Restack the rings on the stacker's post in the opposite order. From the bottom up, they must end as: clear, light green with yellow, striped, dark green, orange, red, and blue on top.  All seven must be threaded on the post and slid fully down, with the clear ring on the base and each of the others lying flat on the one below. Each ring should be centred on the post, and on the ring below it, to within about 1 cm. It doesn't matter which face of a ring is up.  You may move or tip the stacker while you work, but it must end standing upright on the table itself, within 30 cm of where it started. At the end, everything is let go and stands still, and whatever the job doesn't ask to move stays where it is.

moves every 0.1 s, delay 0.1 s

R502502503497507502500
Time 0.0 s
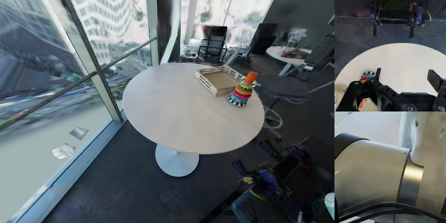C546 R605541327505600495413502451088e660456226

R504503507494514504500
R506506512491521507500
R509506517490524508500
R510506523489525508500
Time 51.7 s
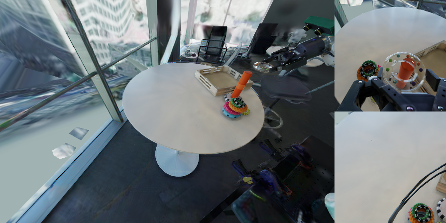C546 R615558382421559515519500598082e649455272

R483510523
R485510522
R486509521
R487508520
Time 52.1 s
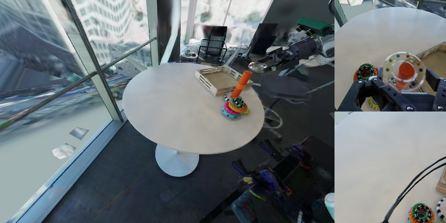C546 R611560384421560515519500598082e647455274

R487508519
R487508519
R489507518
R491506516
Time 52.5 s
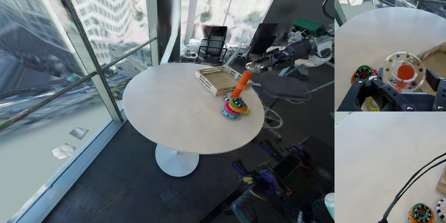C546 R609561386421560515519500598082e646456276

R493505515
R494505514
R494504514
R494504514
R494504514
R494505514
R494505514
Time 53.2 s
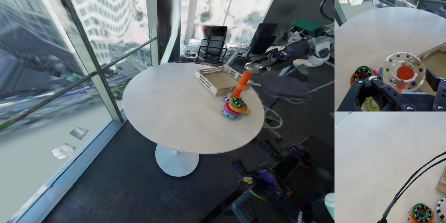C546 R608561386421560515519500598082e646456277

R495505512
R496504510
R496503509
R497503507
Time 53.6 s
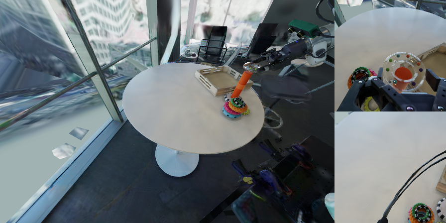C546 R607562388421559515519500598082e646457278

R498502505
R500501502
hold
hold
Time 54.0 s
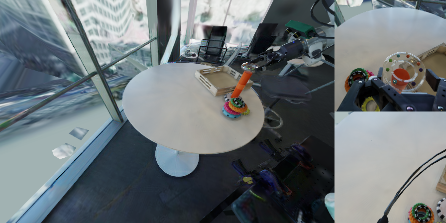C546 R606563390421559515519501598082e645457280

R501498499
R501498499
R501498499
R501499498
R501499498
R501499498
R501499498
R503499496
R504500495
R503500494
R502500494
R501500494
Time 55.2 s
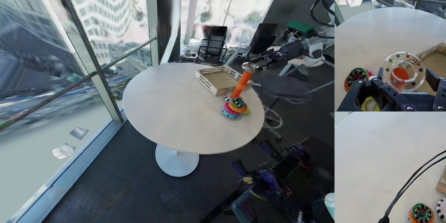C546 R607563390421559516520500598082e645457280

R500500494
R500500494
R500500494
R500500494
R500500494
R500499494
R500498495
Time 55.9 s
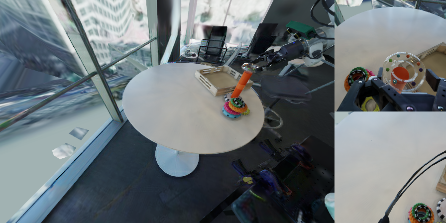C546 R607563390421559516520500598082e645457280

R500497497
R500496497
R500496497
R500496497
R499496497
R499495497
R499495498
R500496498
R500496498
R500496498
R499501498
R499505498
R499510498
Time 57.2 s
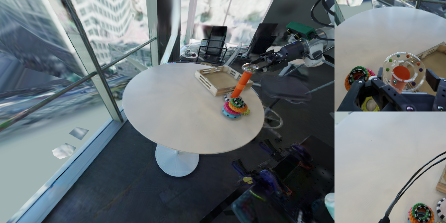C546 R607564389421559516519500598082e645457280

R500514499
R500518501
R500522502
R500533505
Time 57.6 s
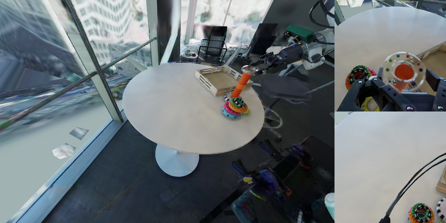C546 R607566388420558516519500598082e645458281

R500543506
R500552507
R500557508
R501545509
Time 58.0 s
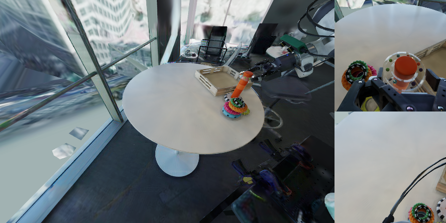C546 R607576387419557515519500598082e644460287

R502545510
R502545512
R502536512
R502538512500501497490
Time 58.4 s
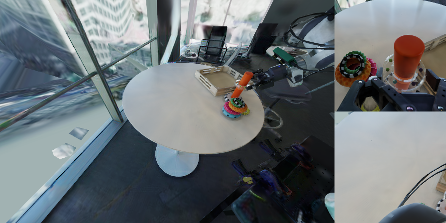C546 R607587387419557515519501598082e642465294

R502537512500501497490
R502536511500501497490
R503532511500501497490
R503529510500500497490
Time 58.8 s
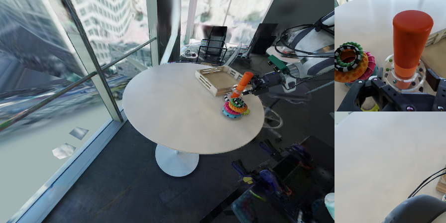C546 R606596387419557515519501598082e641468299

R503526510501500497490
R503523509501500497490
R503521508
R503520508
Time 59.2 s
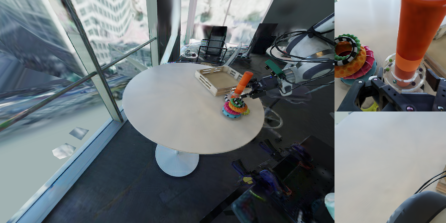C546 R607601387419557515519501598082e641471302

R503520508
R503520508
R503518508
R503515509
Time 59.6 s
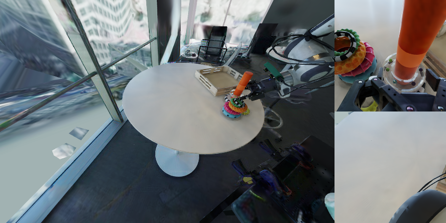C546 R607604386419557515519501598082e640472304

R503512509
R502510509
R502510509
R503510509
R503510509
R503510509500501497490
R503510509
R503510509
R503510508
R503510508
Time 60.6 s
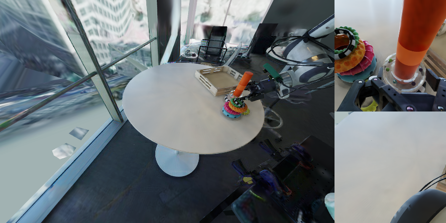C546 R607605387419557515519501598082e640473305

R502509507
R502507506
R501506506
R501505505
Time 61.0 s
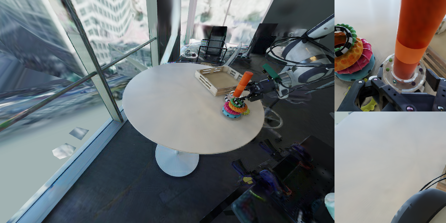C546 R607606387420558515519501598082e640474305

R501504505
R501504504
R501503504
R501503503
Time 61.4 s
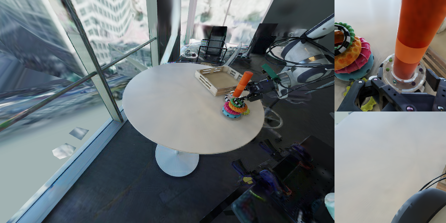C546 R607606388420558515519501598082e640474306

R501502503
R501502502
R501502502
R501502502
R501502502
R501502502
R500502502
R500502501
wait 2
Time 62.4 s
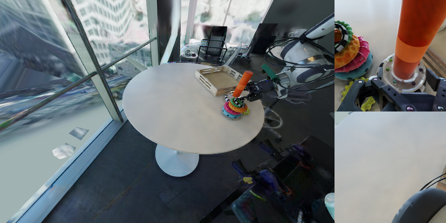C546 R607607389421559515519500598082e640474306

hold
hold
hold
R499499500500500500514
R499499500500500500507
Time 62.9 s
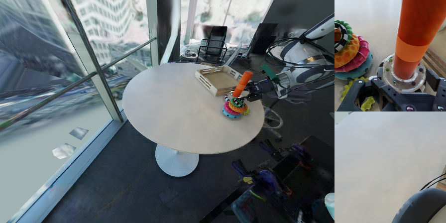C546 R608607389421559515519500598082e640475306

R499499500500500500507
hold
hold
hold
